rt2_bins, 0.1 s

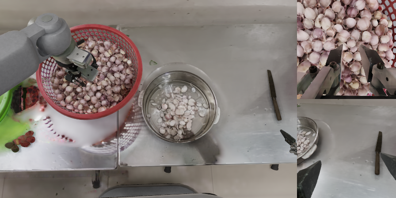R 294 -456 211, 75 31 -59, 37 -93 -3, 88. L 480 213 145, -5 -10 -99, -87 49 -1, 25. Camera 114 1 1040, 32 -1 -95, -2 -100 0

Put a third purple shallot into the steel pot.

0 128 128 128 128 128 128 0 128 129 123 128 128 128 186
